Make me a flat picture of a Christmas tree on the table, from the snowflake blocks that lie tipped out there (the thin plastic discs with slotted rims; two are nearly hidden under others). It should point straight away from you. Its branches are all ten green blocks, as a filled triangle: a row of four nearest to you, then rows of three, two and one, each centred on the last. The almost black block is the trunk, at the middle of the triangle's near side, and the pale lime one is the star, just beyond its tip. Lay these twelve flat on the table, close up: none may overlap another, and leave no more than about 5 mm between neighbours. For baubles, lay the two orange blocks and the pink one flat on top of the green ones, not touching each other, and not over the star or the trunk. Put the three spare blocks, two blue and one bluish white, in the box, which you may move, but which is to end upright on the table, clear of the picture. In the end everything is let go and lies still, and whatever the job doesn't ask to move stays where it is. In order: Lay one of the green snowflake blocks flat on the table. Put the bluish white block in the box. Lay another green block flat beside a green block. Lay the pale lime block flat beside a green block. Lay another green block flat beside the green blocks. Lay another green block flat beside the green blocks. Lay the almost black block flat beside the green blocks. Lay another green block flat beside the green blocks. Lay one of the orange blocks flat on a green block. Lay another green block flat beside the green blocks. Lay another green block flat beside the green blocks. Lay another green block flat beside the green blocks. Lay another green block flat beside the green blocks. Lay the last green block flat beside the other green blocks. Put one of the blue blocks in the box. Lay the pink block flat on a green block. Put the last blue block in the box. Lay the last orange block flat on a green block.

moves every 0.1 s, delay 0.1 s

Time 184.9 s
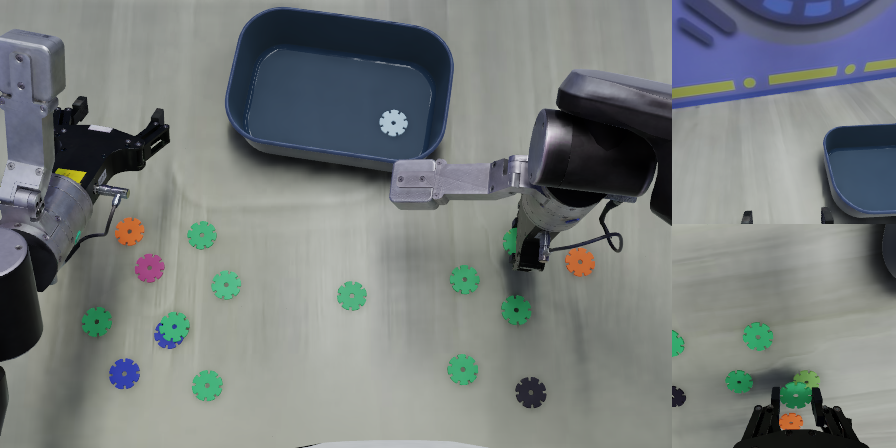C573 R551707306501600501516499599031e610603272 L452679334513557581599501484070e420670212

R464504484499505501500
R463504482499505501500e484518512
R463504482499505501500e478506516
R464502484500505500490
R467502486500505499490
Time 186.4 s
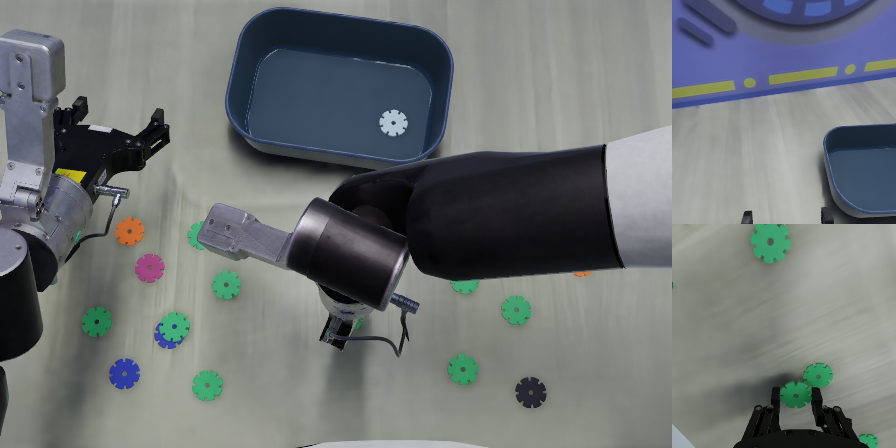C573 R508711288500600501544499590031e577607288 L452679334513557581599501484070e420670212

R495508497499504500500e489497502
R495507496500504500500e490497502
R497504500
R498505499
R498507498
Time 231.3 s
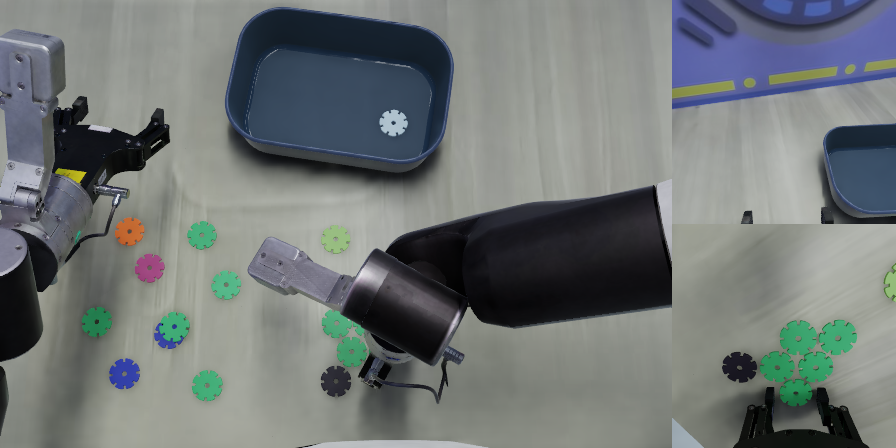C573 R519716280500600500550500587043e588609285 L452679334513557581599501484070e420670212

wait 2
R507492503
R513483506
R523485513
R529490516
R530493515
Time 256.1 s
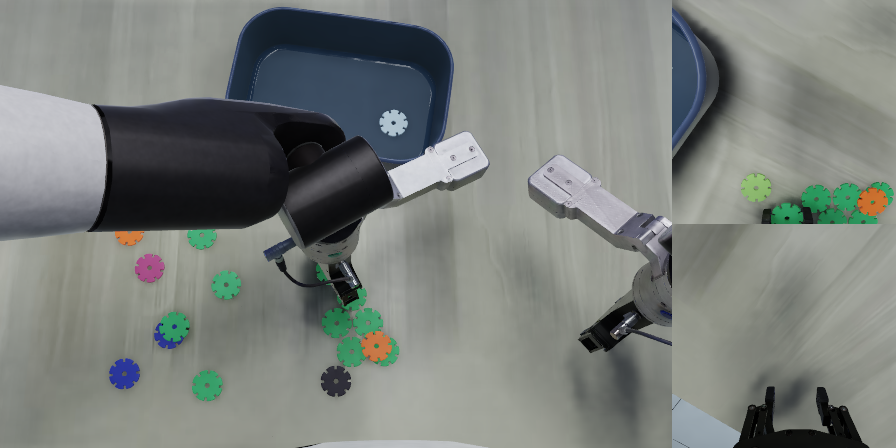C573 R574700285500600500576500565042e631602242 L503713302500600500550500414032e441601288

L503506501
L502507500
L501508500
L501508500
L500505500
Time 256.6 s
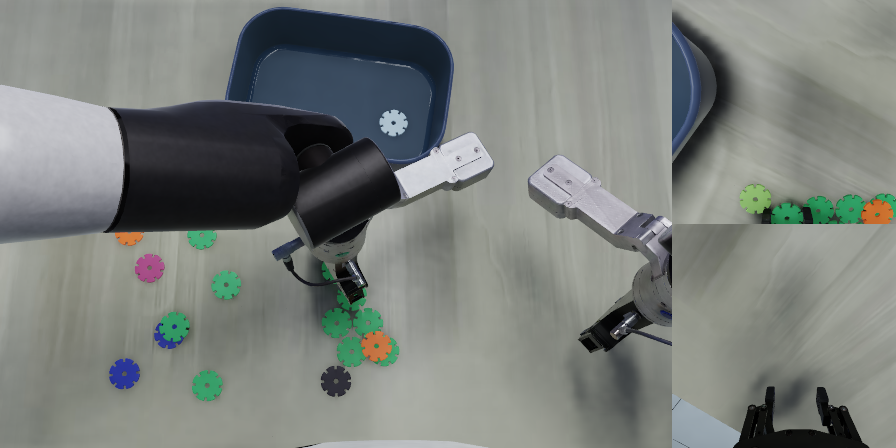C573 R574700285500600500576500565042e631602242 L504715302500600500550500414032e443602288

L500503500
L500503500
L500503500
L499502500
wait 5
L500500501
L499499502
hold
hold
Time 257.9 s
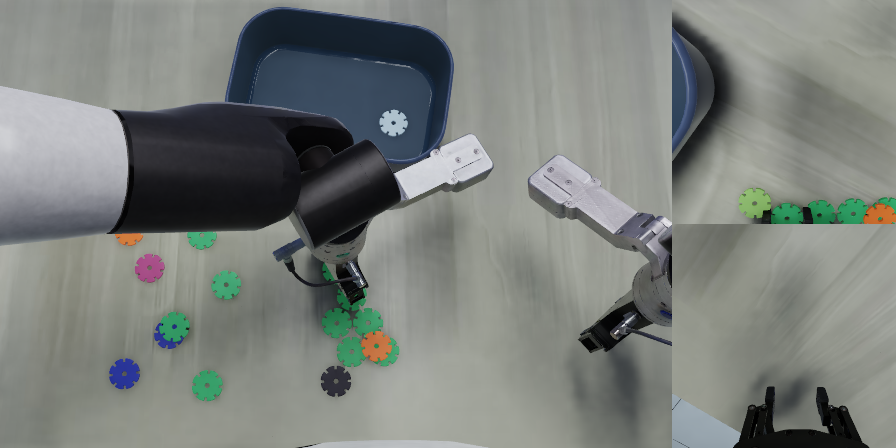C573 R574700285500600500576500565042e631602242 L504716302500600500550500414032e444603288

hold
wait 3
L500498501500500500514
L501498500500500500512
L493491499500500500508
L486483497
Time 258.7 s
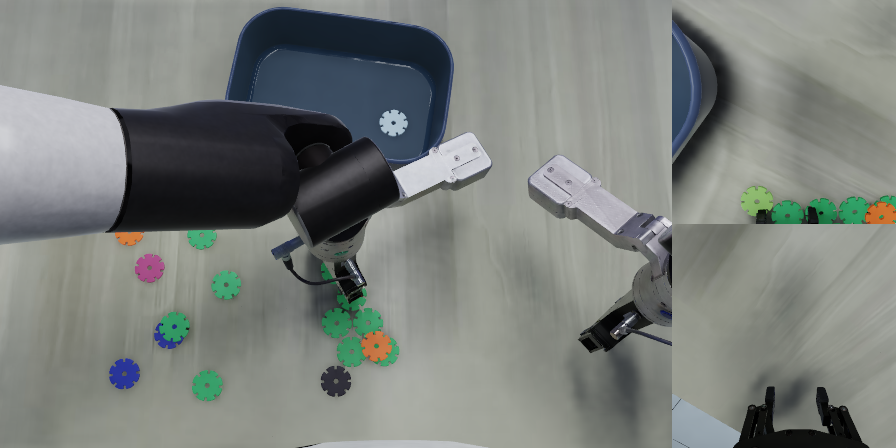C573 R574700285500600500576500565042e631602242 L503715302500600500550500413043e441602288

L477485497
L473491496
L469497494
L469499494
L470501494
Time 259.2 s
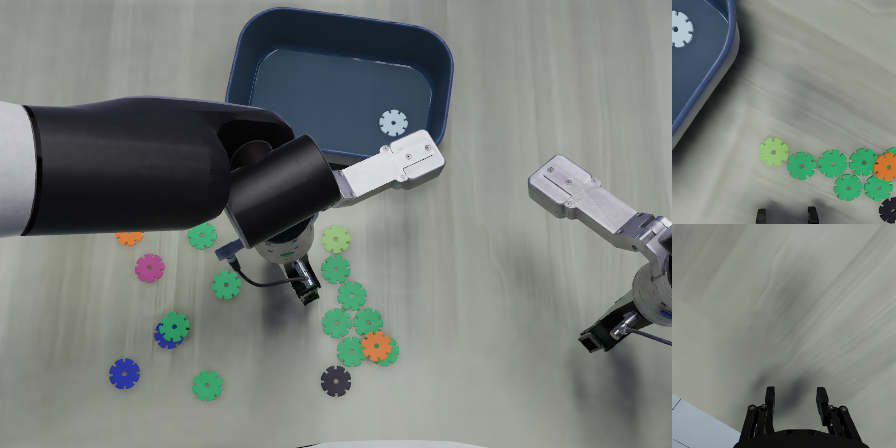C573 R574700285500600500576500565042e631602242 L489710301500600500550500413043e430597285

L474502495
L478502495
L482501496
L488501496
L491502497
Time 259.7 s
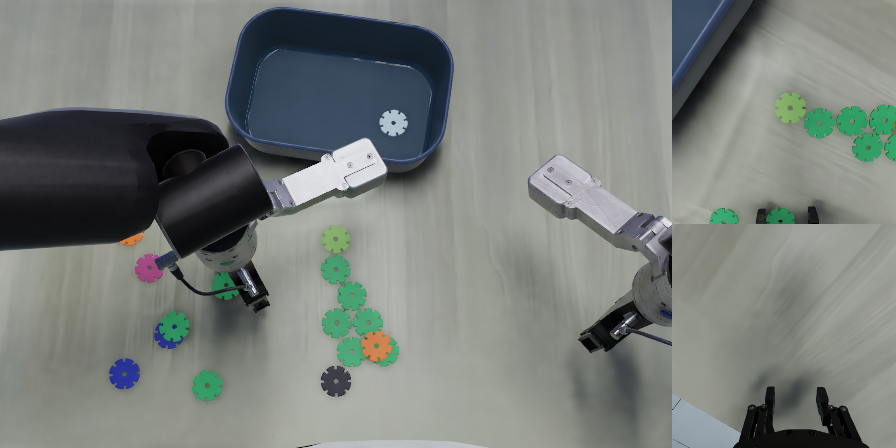C573 R574700285500600500576500565042e631602242 L479711299500600500550500414043e421596282

L492503497
L493503497
L494502497
L494502497
L494503498
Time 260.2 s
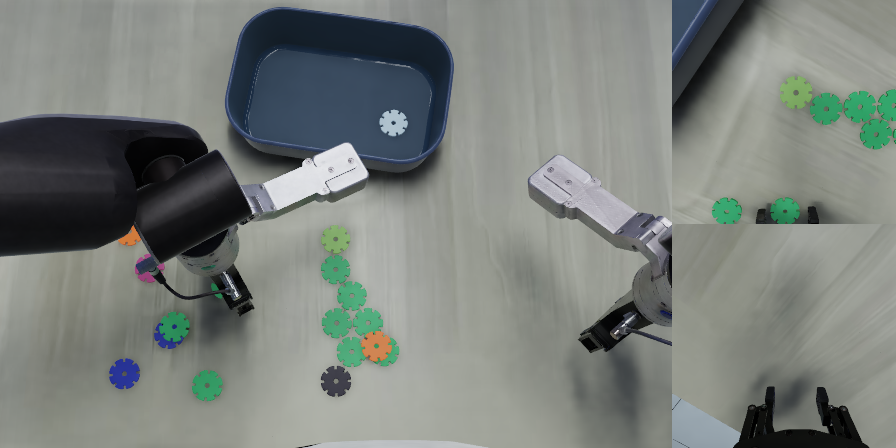C573 R574700285500600500576500565042e631602242 L475712298500600500550500414043e418596280

L494503498e492506496
L497502497e493506497
L500501496
L502500497
L501501497
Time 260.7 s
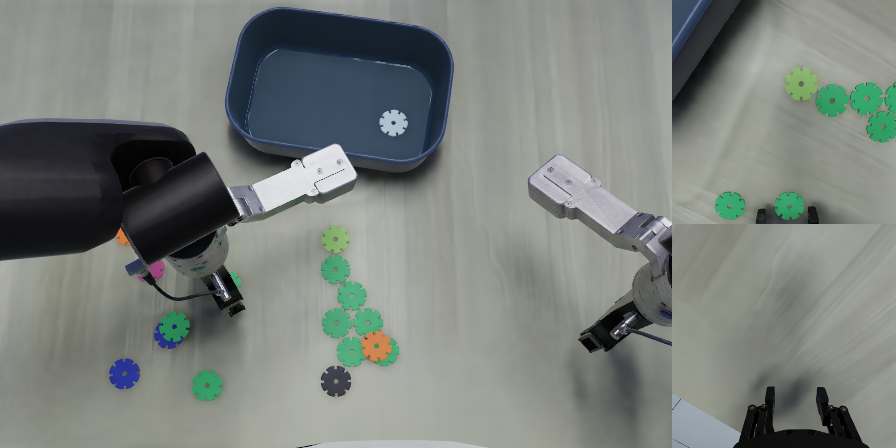C573 R574700285500600500576500565042e631602242 L473713298500600500550500414043e416598279

L501501497
L501501497
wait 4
L501504500
L501509500
L500510501
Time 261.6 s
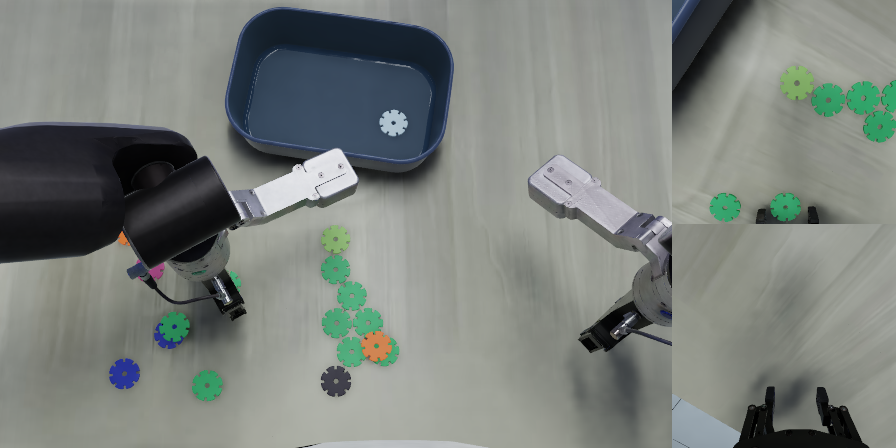C573 R574700285500600500576500565042e631602242 L474714298500600500550500414043e416598279

L499508500
L499506500
L500504501
L500503501500500500482
L500502501500500500482e498504499
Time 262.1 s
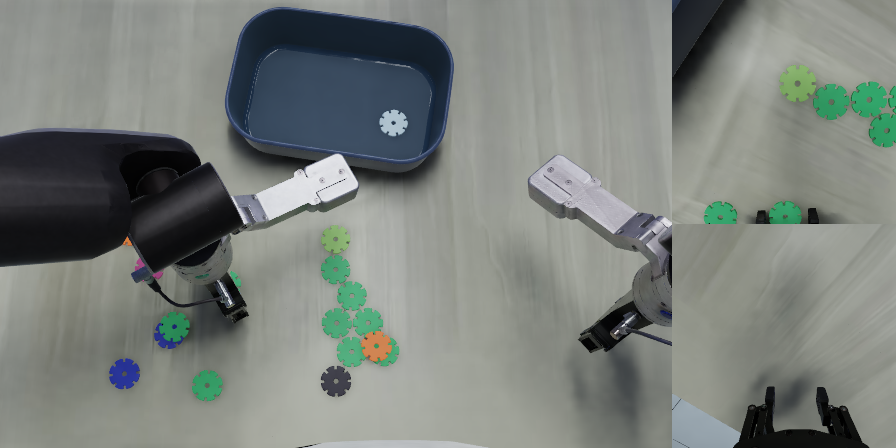C573 R574700285500600500576500565042e631602242 L474717298500600500550500414037e416600280

L500502500500500500488
L499501500500500500493
L499501500500500500493
L499501500500500500494
L504491499500500500504
L510480498500500500490
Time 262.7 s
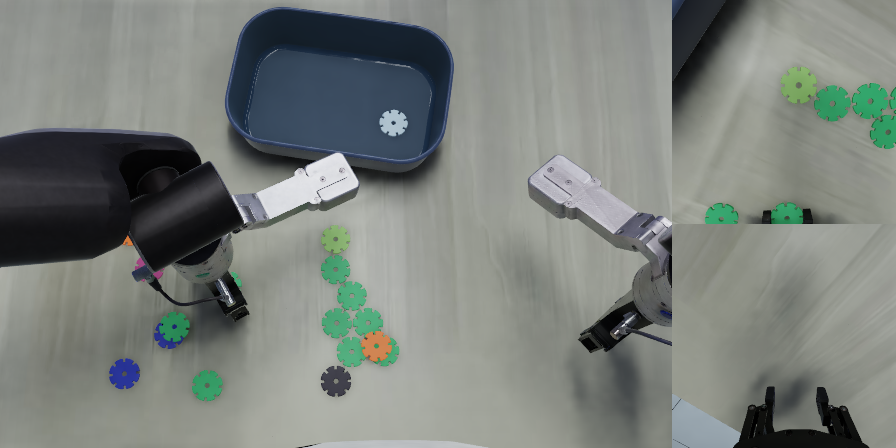C573 R574700285500600500576500565042e631602242 L474716297500600499551499414032e416601280

L509483502
L504493503501501500504
L500498501
L500498501
L500498501
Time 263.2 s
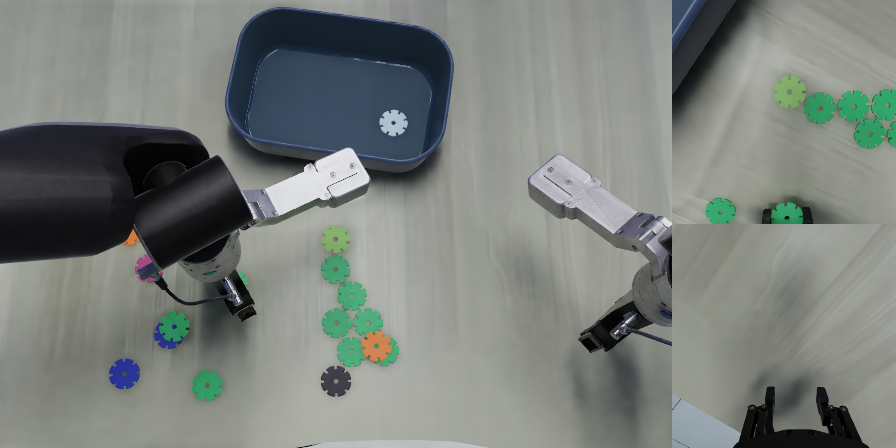C573 R574700285500600500576500565042e631602242 L476712297500600500550500414031e417599280

hold
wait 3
L515498499
L530496497
L533496497
L531500497
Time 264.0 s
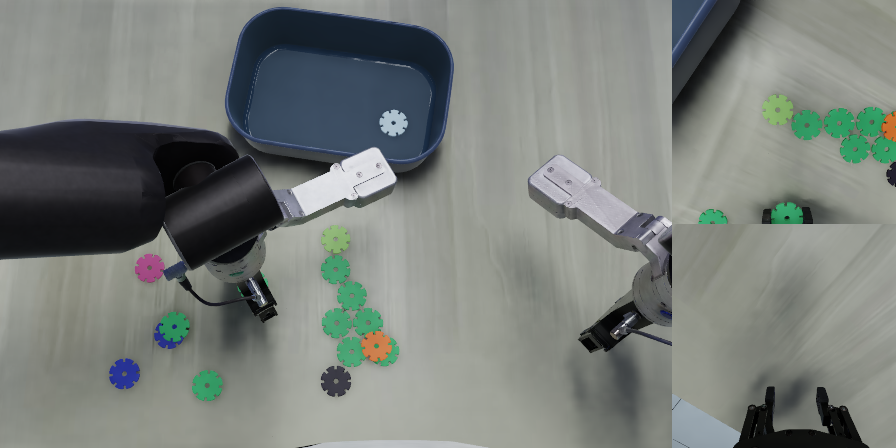C573 R574700285500600500576500565042e631602242 L485710296500600500550500413031e423599283

L529502498
L526503497
L521503498
L515502499e517497504
L510505500e514498503
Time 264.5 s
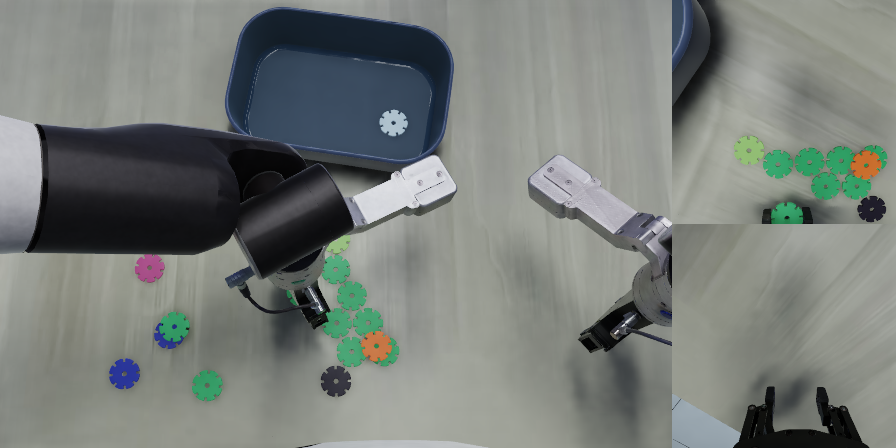C573 R574700285500600500576500565042e631602242 L497711294500600499550499413031e433600286

L506507502
L505507500
L505507499
L503506500
L502507500
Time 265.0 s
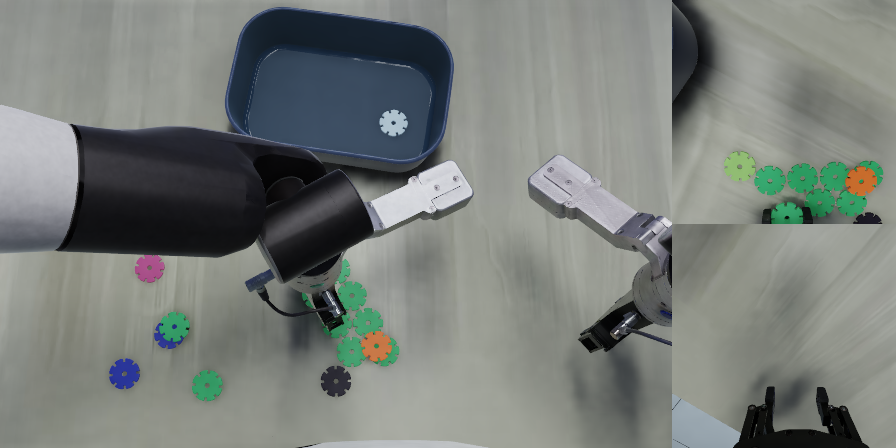C573 R574700285500600500576500565042e631602242 L499713295500600500550500413031e437600287

L501508500
L501508500
L500505500
L500502500
hold
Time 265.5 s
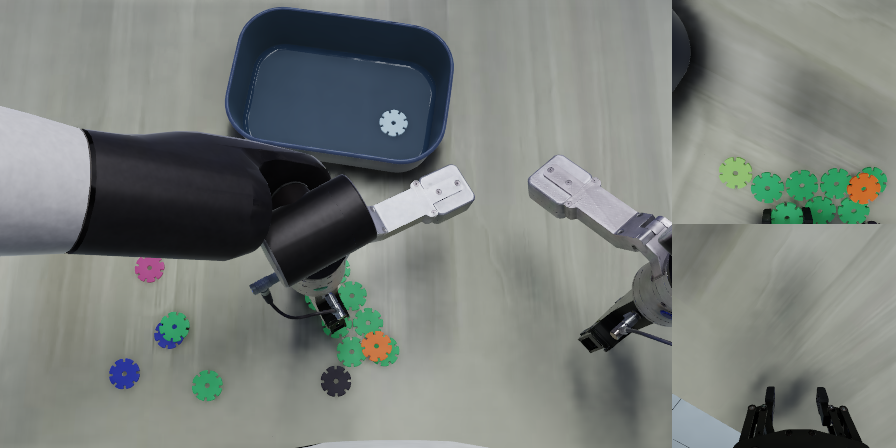C573 R574700285500600500576500565042e631602242 L500716295500600500550500413031e438602287

hold
hold
L500501501500499500514
L500501501500500500513
L500501500500500500509
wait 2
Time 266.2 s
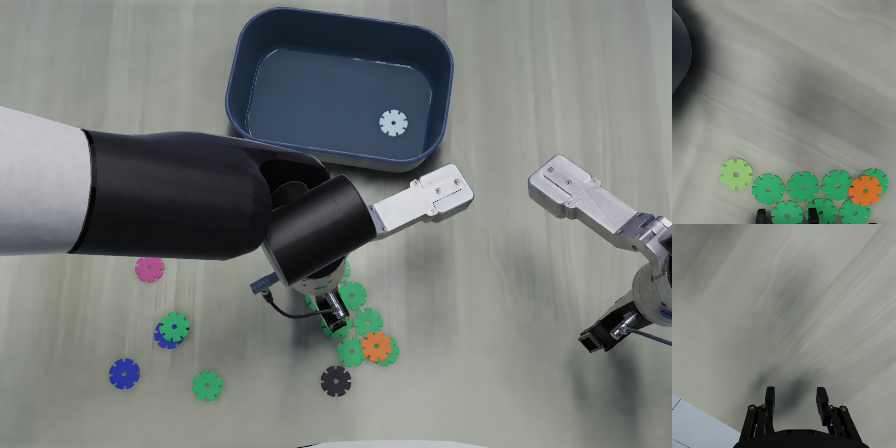C573 R574700285500600500576500565042e631602242 L500716295500600500550500414043e437602287

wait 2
L494492503
L487484507
L477483514
L472488517
L468494518
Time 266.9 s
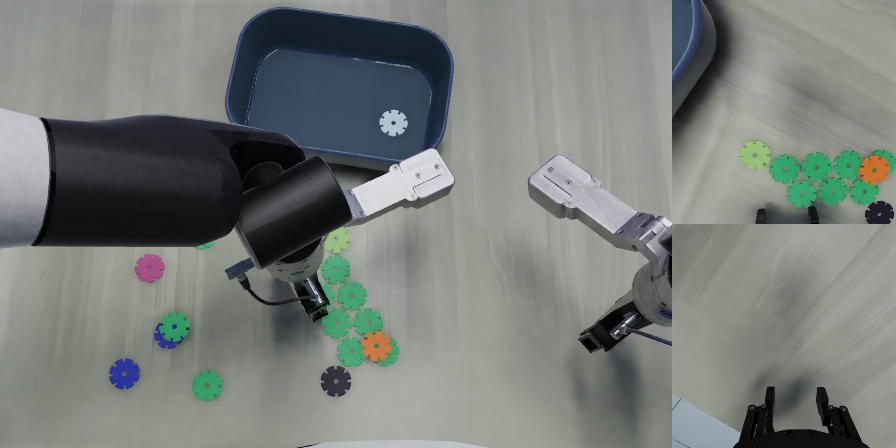C573 R574700285500600500576500565042e631602242 L492711299500600500550500413043e431599285

L467497518
L467498517
L468499518
L472500516
L476500513
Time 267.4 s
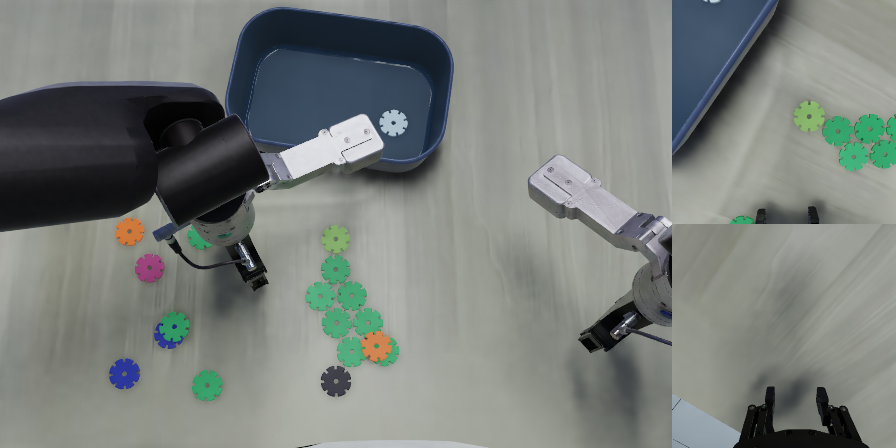C573 R574700285500600500576500565042e631602242 L477711306501600500550499413043e421597282

L481499511
L485499509
L488500508
L490501507
L492501506
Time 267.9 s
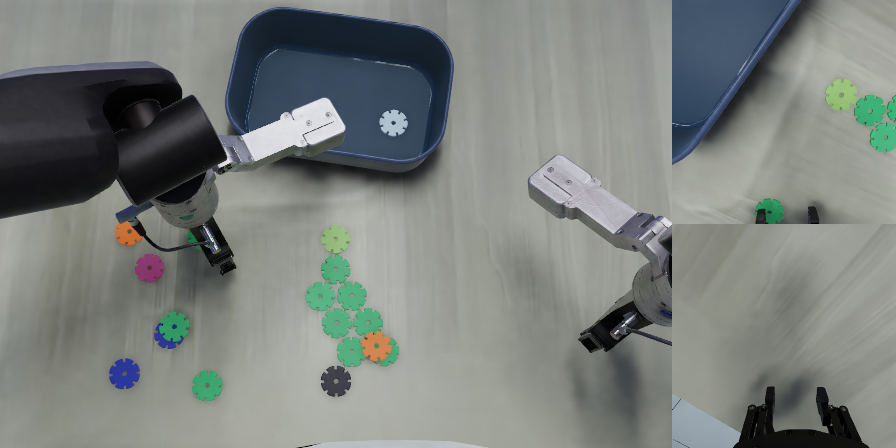C573 R574700285500600500576500565042e631602242 L470712310500600499550499413043e417597280

L493501506
L493501506
L492501505
L493501504
L496500503
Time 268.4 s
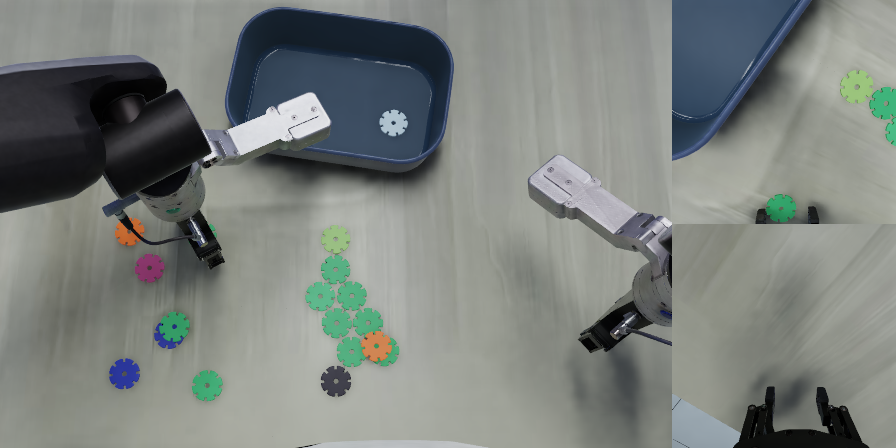C573 R574700285500600500576500565042e631602242 L466713311500600499550499413043e416597279

L498499503
L499499502
L499499502
L499499502
L499499502
L499499501
hold
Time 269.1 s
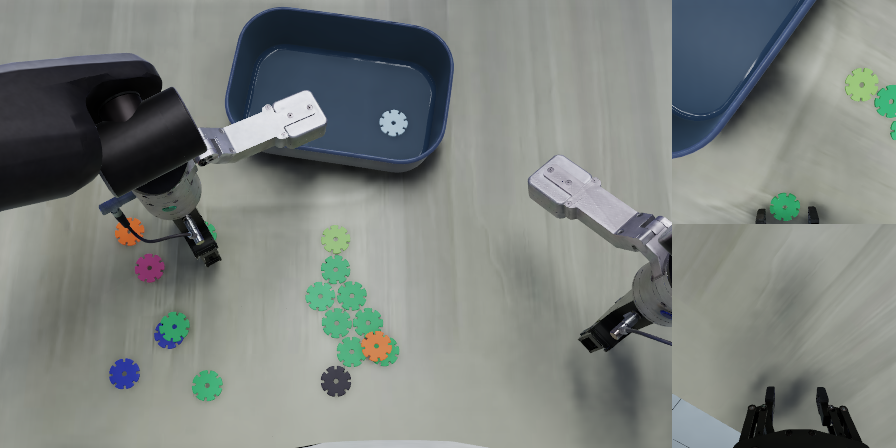C573 R574700285500600500576500565042e631602242 L466713312500600500550500414043e416597279

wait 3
L500505500
L500509501
L500510499
L500509498
L500507499
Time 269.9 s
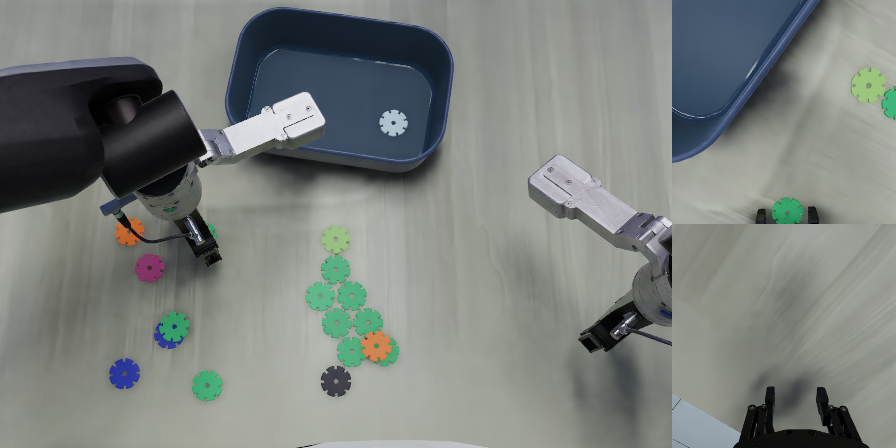C573 R574700285500600500576500565042e631602242 L466716312500600500550500414043e416598280

L500505499e497509499
L501503499500500500481e497508499
L501502499500499500481
L500501499500500500488
L501501498499500500493
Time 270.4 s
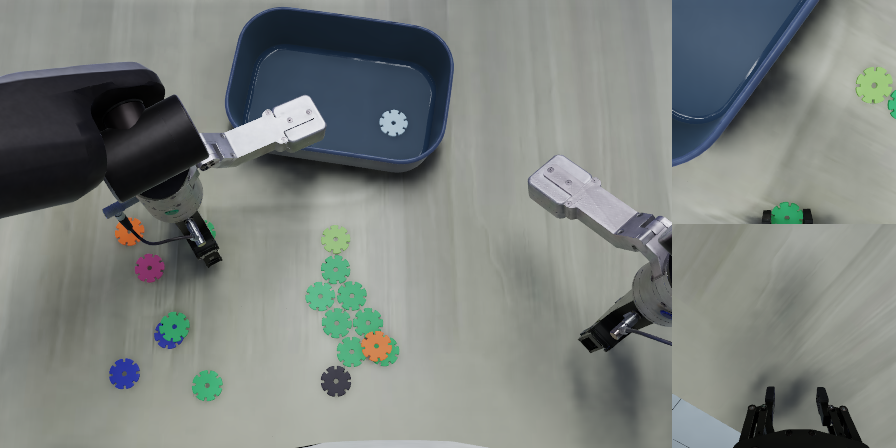C573 R574700285500600500576500565042e631602242 L466717313500600501550501414032e416600280

L501501498499500500493
L500501499499500500493
L505490495
L509479492
L507483497501500500504
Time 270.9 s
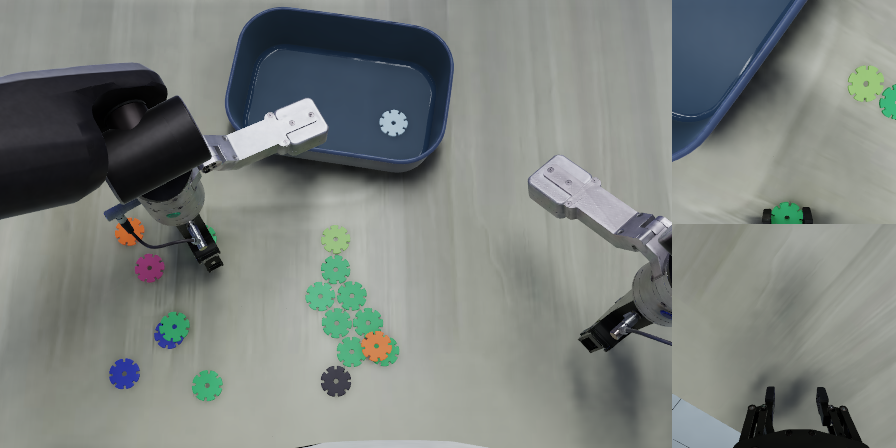C573 R574700285500600500576500565042e631602242 L468713310500600499550499414032e416600279

L502493502501500500490
hold
L500498501500500500504
L499498502
L499498502501500500490
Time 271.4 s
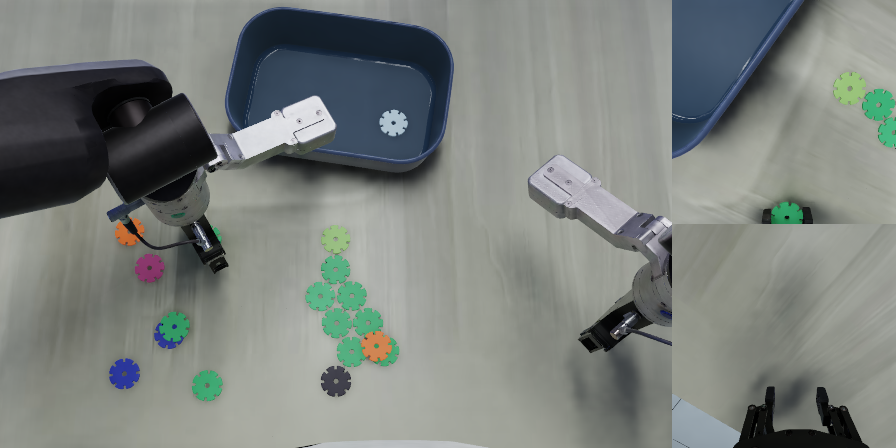C573 R574700285500600500576500565042e631602242 L468712310500600499550500414032e415598279

L499499502
L500499500500500500504
hold
L500500500500500500490
hold
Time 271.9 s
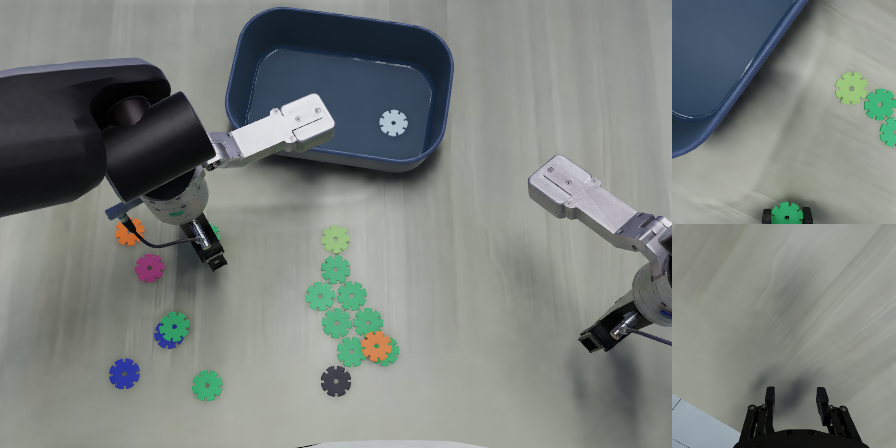C573 R574700285500600500576500565042e631602242 L468712310500600500550500414032e415598279

L500500500500500500504
L510497492
L519495484500500500490
L525497478
L525500477499501500504
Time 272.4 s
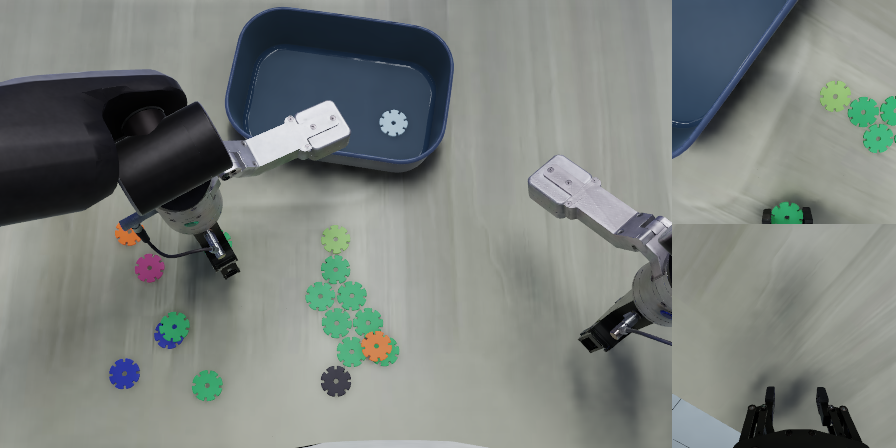C573 R574700285500600500576500565042e631602242 L474710306500600501551501414032e418597280

L527501475e517497508
L529501474500501499490e520496509
L524501478
L521502480500501500504
L520503482
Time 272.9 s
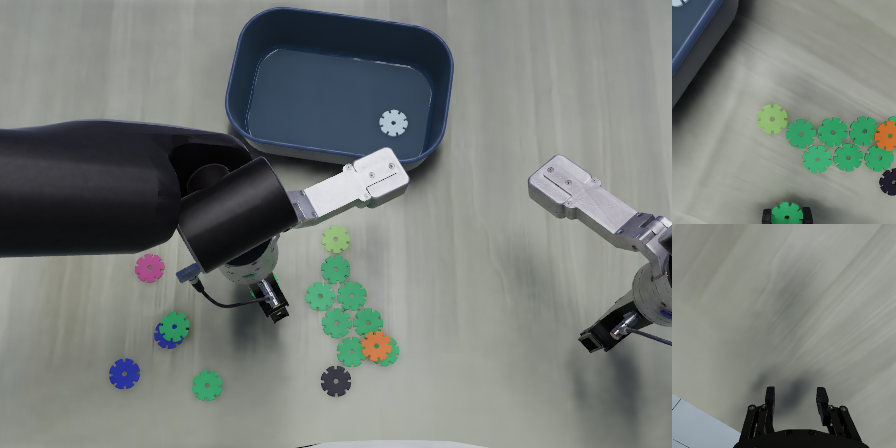C573 R574700285500600500576500565042e631602242 L487710295500600501551501414032e425597283

L519503482499501500490
L516502485
L511502490500501500504
L507505492
L505508493499500500490
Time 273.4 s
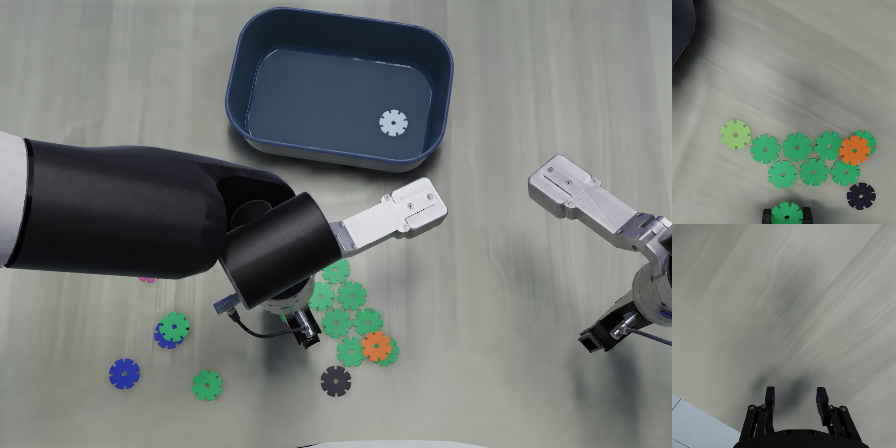C573 R574700285500600500576500565042e631602242 L493711290500600501550501413032e431598285

L504508493
L504507496500499500504
L502506497
L501507497499500500490e499511500
L500508498e498512500
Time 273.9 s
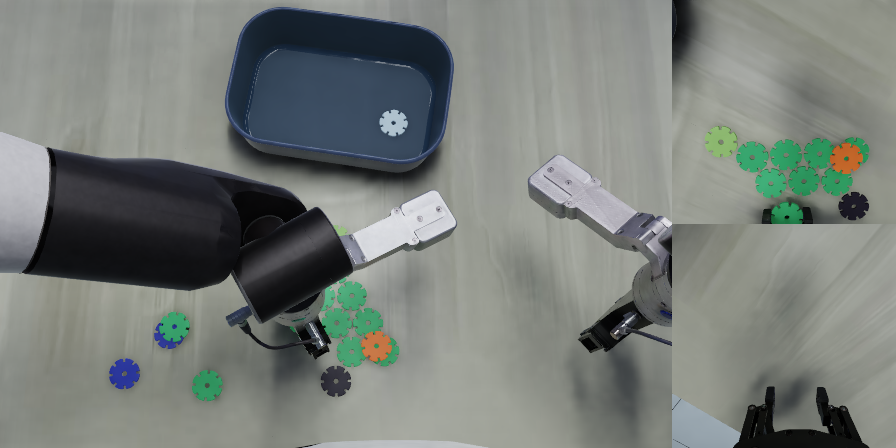C573 R574700285500600500576500565042e631602242 L495714288500600500550500413032e433601286

L500508498500500500504
L500504500
L500502500500499500490
hold
L500502499500500500504
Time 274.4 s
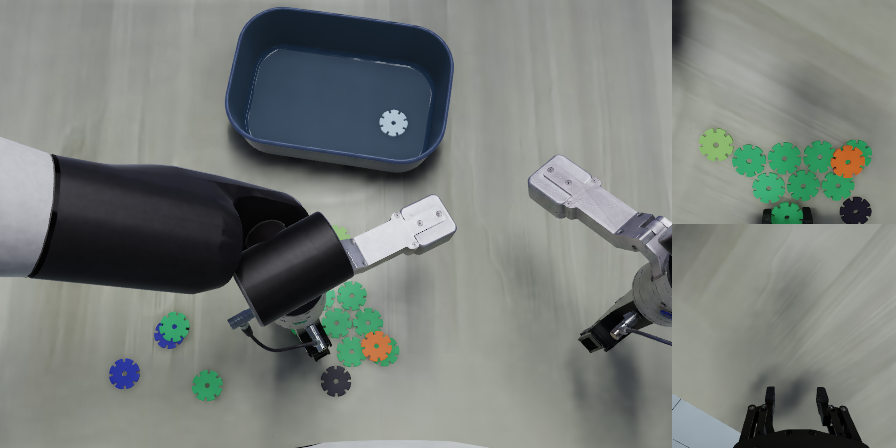C573 R574700285500600500576500565042e631602242 L495715287500600500550500414032e432603286

hold
L500501499500500500514
L500501500500500500509
L500501500500500501505
hold
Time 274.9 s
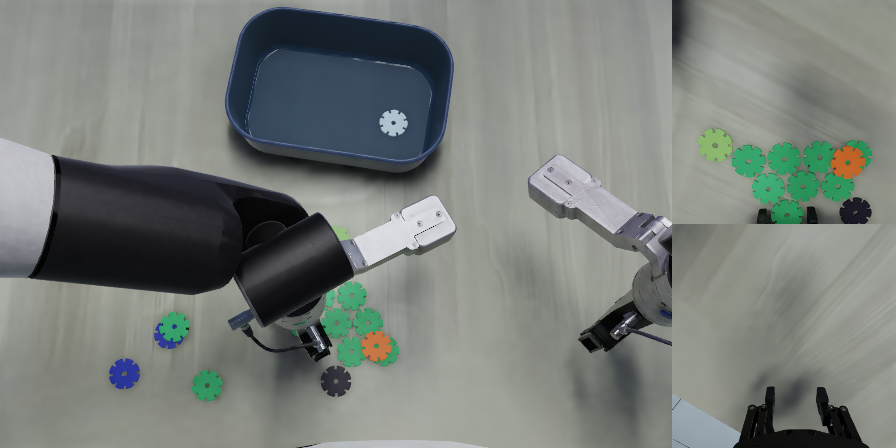C573 R574700285500600500576500565042e631602242 L496716287500600501550500414041e432603286

hold
hold
L492492500499506500500
L485484500499512500500
L476483502501514500500
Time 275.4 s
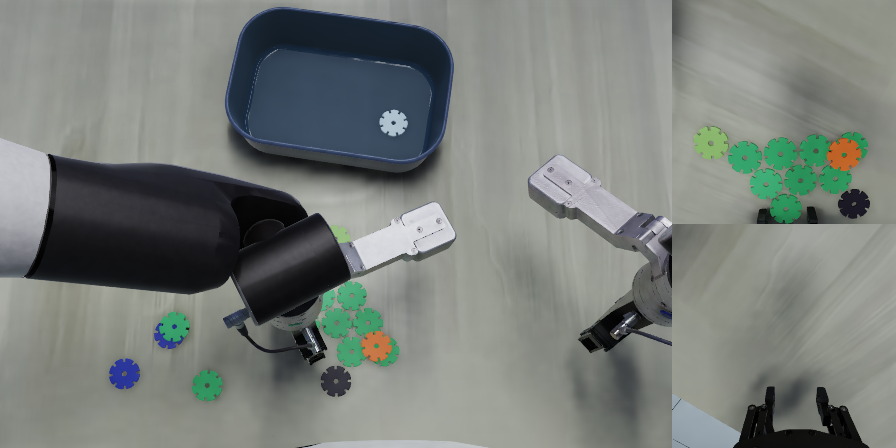C573 R574700285500600500576500565042e631602242 L492713287500600499542499409041e429602285

L472488502501514499500
L466494500500512500500
L463497500500510500500e474485487
L467498500500508500500e479485488
L470498502501508501500
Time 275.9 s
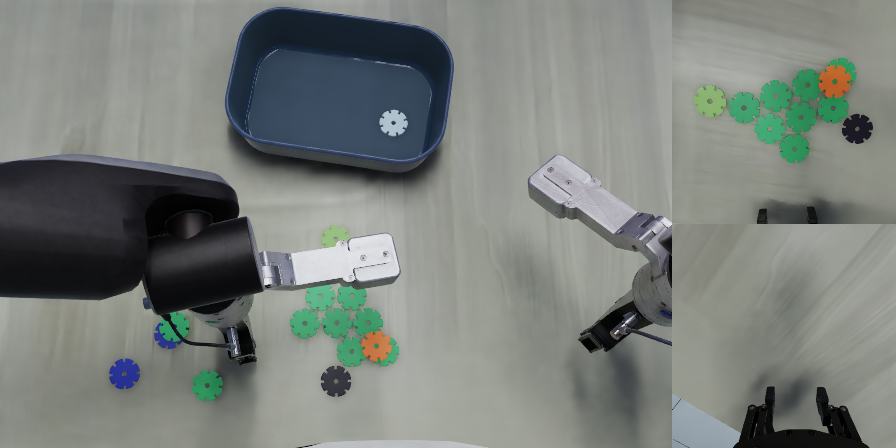C573 R574700285500600500576500565042e631602242 L476711287500600500521500402041e417596279

L474499501501508500500
L477499500500506500500
L481499500500504500500e482500488
L487499501500504500500e483505490
L491501499
